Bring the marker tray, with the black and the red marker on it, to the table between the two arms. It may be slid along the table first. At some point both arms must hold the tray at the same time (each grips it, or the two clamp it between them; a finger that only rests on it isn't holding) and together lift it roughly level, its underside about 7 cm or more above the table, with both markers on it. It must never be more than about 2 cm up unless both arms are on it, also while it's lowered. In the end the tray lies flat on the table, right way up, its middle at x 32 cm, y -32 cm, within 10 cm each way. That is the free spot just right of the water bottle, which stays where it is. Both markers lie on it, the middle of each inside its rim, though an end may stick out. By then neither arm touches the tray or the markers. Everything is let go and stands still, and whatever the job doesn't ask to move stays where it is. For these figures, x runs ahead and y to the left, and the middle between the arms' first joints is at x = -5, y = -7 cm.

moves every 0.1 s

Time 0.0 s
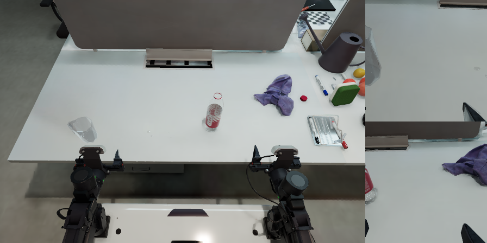C556 R579677345493518598599508505087 L429682339498533594600498503088

R505500501498503502500
R509501503496505504500
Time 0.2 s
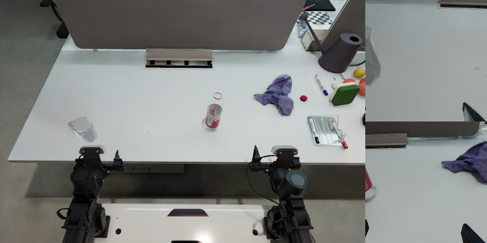C556 R579678345495520598600509504087 L429682339498533594600498503088

R518499505494510507494
R524497506493513509494
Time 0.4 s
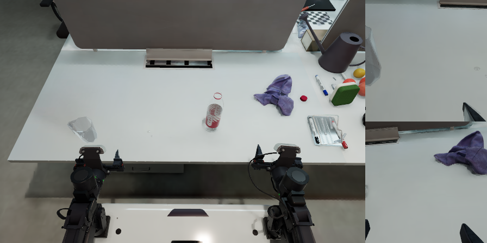C556 R583679346500526596599513496084 L429682339498533594600498503088

R527496507492515510491
R527497508492516511494
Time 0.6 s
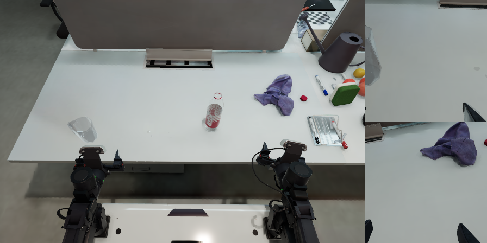C556 R588680347508533594597519485078 L429682339498533594600498503088

R527497508492516511492
R527497507492516511495
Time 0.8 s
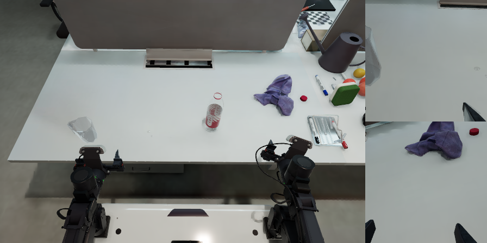C556 R593679348516540590593523473073 L429682339498533594600498503088

R524498506492514510492
R521501505493512509494
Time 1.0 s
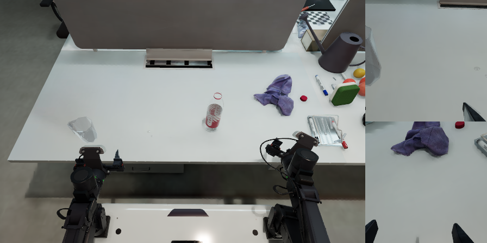C556 R598680349521546586589527464069 L429682339498533594600498503088

R517501504494510507500
R510499502497506504500
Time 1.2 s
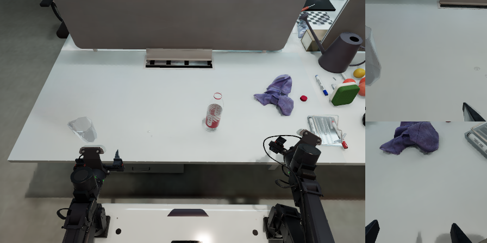C556 R600680350523550583586528459067 L429682339498533594600498503088

R508499502497505503495
R508499502497506504495
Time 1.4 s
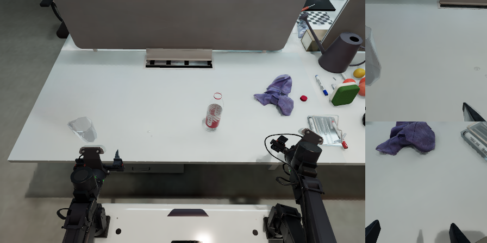C556 R602680350525553581584529455064 L429682339498533594600498503088

R509499502497506504500
R509499501498505503500
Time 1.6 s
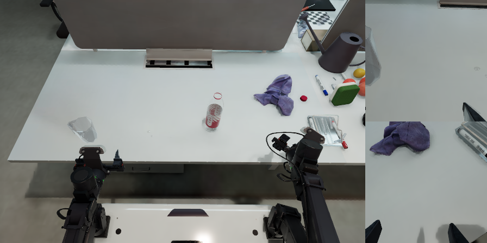C556 R603680350527555579582530451063 L429682339498533594600498503088

R509499502498505503500
R508499502497505503500
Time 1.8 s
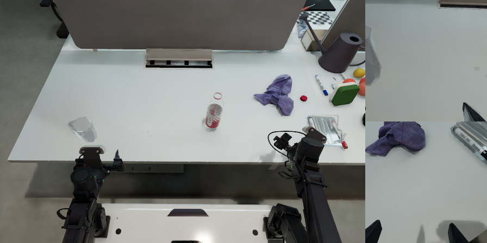C556 R605681351528557577580530448063 L429682339498533594600498503088

R507498502498504503500
R504498500499503502500
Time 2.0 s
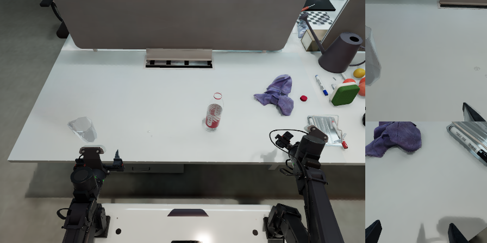C556 R606681351529559576578531446063 L429682339498533594600498503088

hold
hold
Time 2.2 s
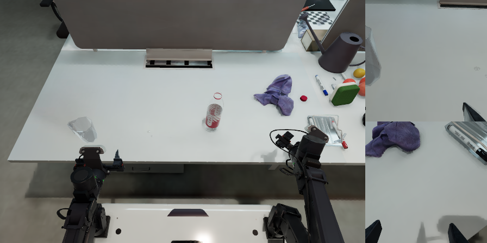C556 R606681351529559575578531445063 L429682339498533594600498503088

R501498501
R501498501
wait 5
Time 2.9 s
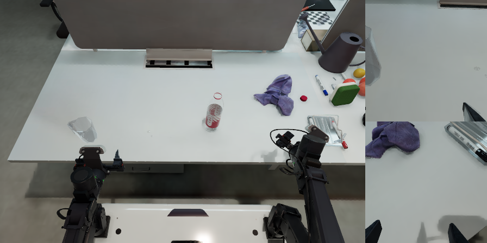C556 R606680351530559575577531445063 L429682339498533594600498503088

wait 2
R505500501499502501500
R510500502497505503500
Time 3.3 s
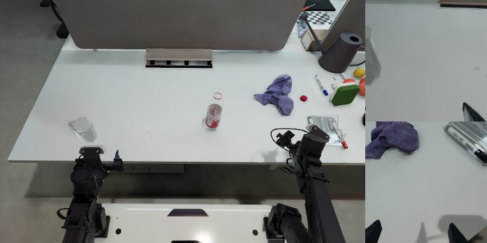C556 R607680352530560574576531444063 L429682339498533594600498503088

R518501504493509506495
R523503504491513509495
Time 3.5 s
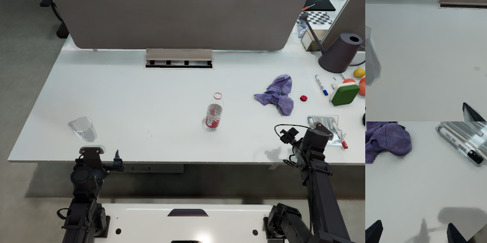C556 R611680353532564569571532437059 L429682339498533594600498503088

R526505503490515510493
R527506503489515510495
